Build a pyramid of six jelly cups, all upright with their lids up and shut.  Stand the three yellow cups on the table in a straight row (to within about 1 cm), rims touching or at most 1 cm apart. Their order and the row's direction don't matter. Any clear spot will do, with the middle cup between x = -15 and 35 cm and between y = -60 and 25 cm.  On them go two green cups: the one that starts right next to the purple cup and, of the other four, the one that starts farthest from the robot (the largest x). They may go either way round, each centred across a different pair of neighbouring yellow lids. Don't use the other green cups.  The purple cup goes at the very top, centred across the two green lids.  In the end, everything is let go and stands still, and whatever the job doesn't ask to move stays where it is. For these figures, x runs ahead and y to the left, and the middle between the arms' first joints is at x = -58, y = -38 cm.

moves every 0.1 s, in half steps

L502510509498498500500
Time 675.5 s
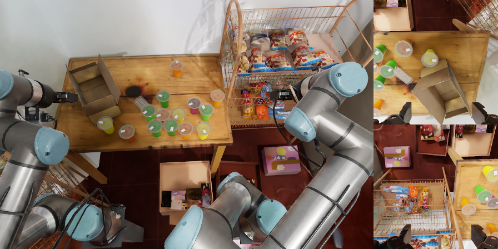C561 R587661369498589546400499497088 L392659366497588548400498497087

L511538528493494497500
L520582559483488493500
L530634589473478491500
L536690611462470487500
L537740621454462485500
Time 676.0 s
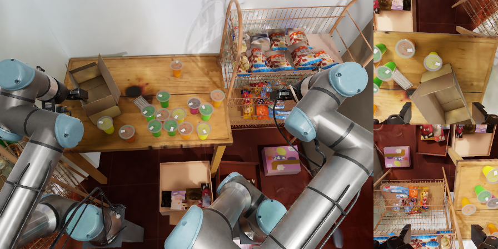C561 R587661369498589546400499497088 L395673376496592538401501489087

L528700593464470487500
L523726584459466488500
L518746566459464488500
L514698547467470492500
L510714536465468491500
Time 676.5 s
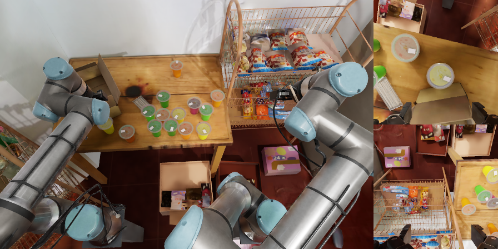C561 R587661369498589546400499497088 L399707388497598518404503471087

L506710521465468491500
L502702511467468494500
L501666504472474495500
L500616498480482496500
L500570498488490498500
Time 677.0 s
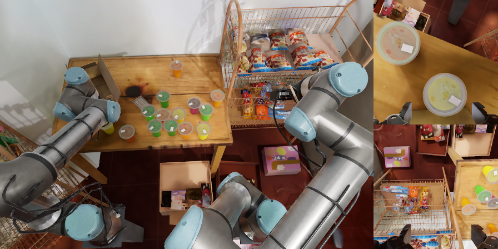C561 R587661369498589546400499497088 L399734390499600502409500458087

L500536498494494499500
L500518498
L500508500
L500504500
hold
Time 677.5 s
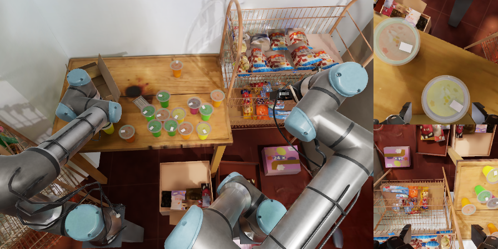C561 R587661369498589546400499497088 L399737390499600500410500456087

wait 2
L496508491
L493516480
L492518478
L495526481
L496532487
L497538493
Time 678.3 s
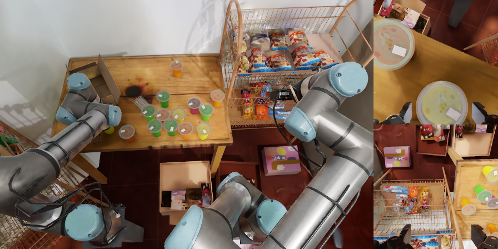C561 R587661369498589546400499497088 L399740388499600500410500456087

L499544496
L500536498
L500530498
L500524500
L500516500
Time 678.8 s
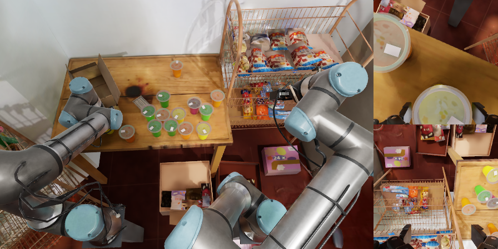C561 R587661369498589546400499497088 L398745387499600500410500456087

L500510500
L500506500500500500460
L500502500500500500460
L500500500500500500460
hold
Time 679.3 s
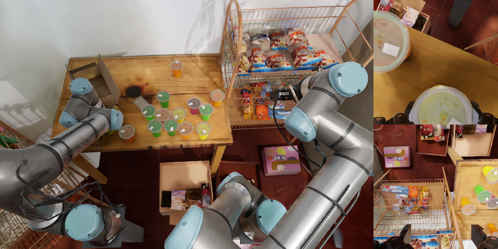C561 R587661369498589546400499497088 L398746388499600500410500456076

L500486500500500500460
L500474500500500500460
L500462500500500500460
L500452502500500500460
L500450502
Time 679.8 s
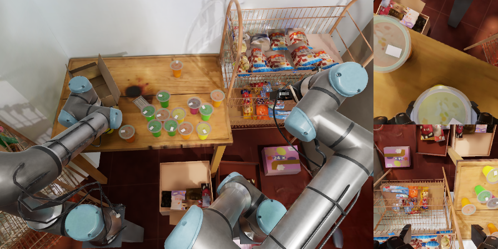C561 R587661369498589546400499497088 L398743387499600500410499456075

L507450497
L512452492
L517454487
L521454484
L523456484
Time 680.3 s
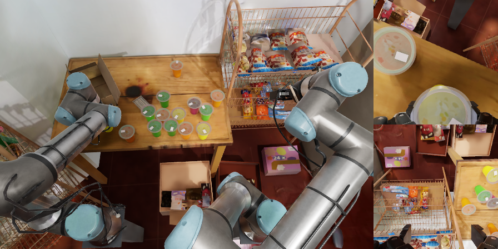C561 R587661369498589546400499497088 L400737386499600500410499456075

L524456482
L524456482
L524456482
L521462486
L521462486
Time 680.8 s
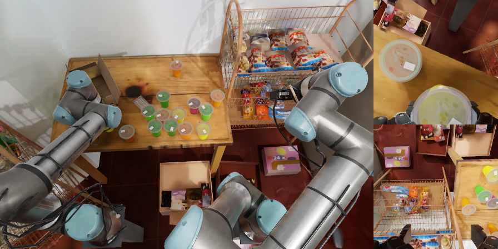C561 R587661369498589546400499497088 L403731383499600500410499456075

L521462486
L521460484
L524458482
L524456482
L524456482
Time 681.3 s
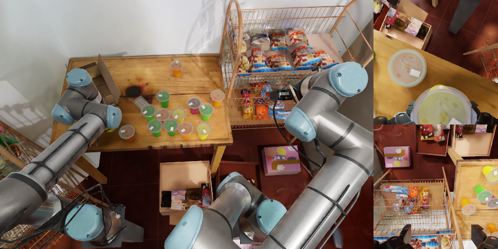C561 R587661369498589546400499497088 L406726380499600500410499456075

L524456482
L524456480
L521462484
L521462484
L521462484
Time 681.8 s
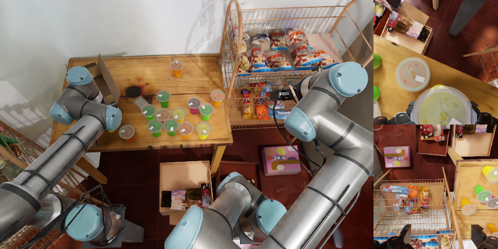C561 R587661369498589546400499497088 L410720378499600500410499456075

L519464487
L514472490
L509480494
L505488497
L504492499
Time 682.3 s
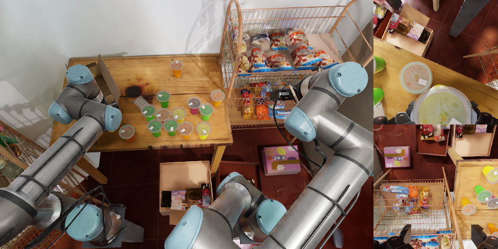C561 R587661369498589546400499497088 L412717376499600500410499456075

L502494500
L502496500
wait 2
L504496511
L515492537502498500490
L536488580502494500490
L559486629500490500490
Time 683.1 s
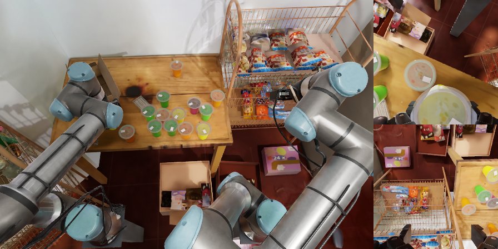C561 R587661369498589546400499497088 L414716380499600500411499455075

L585488679500486500490
L610500720500484500490
L591506680500486500490
L605524699500484500490
L619544715500482500490
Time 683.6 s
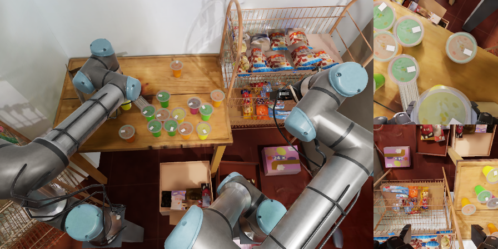C561 R587661369498589546400499497088 L428715408499600500415500448075

L596542672500486500490
L611562692500484500490
L620586697500482500490
L633608706500480500490
L605592660500484500490
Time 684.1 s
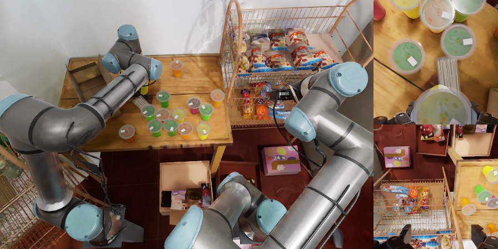C561 R587661369498589546400499497088 L445725438499600500420500441075

L602602649500486500490
L592604629500486500490
L584602615500488500490
L567586590500490500490
L546560559500494500490
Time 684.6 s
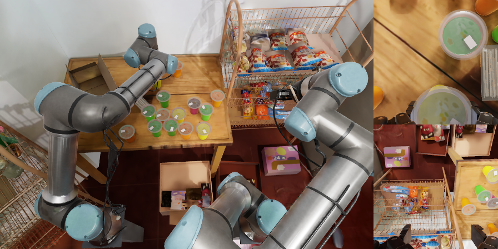C561 R587661369498589546400499497088 L459739456499600500424500435075

L526538535
L513522519
L504512509
L501508504
L500504502
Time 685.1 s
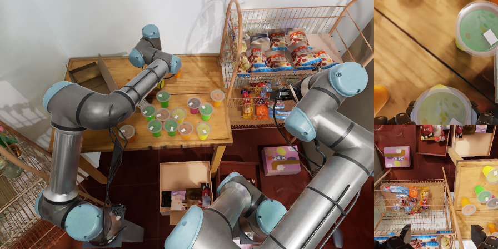C561 R587661369498589546400499497088 L461743460499600500425500434075

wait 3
L500504500
L500508500
L500516500
L500524500
L498522498
L498520498
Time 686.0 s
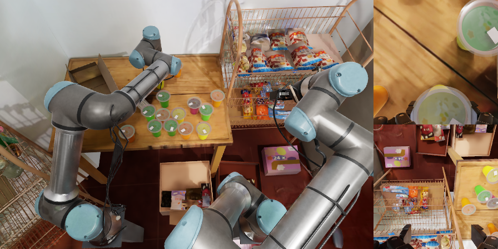C561 R587661369498589546400499497088 L461745460500600500425500434075

L498518498
L498514498
L498510498
L498506498500500500514
L498504498500500500513
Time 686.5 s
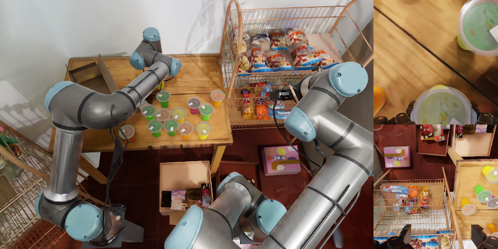C561 R587661369498589546400499497088 L461746460500600500425500434075

L500490500500500500513
L500476500500500500512
L500464500500500500512
L500452500
L500446500
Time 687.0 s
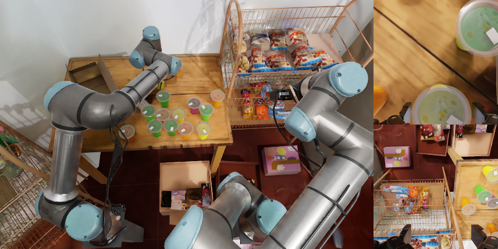C561 R587661369498589546400499497088 L461744460499600500425500434087

L500456500
L500468500
L500478500
L500486500
L500490500
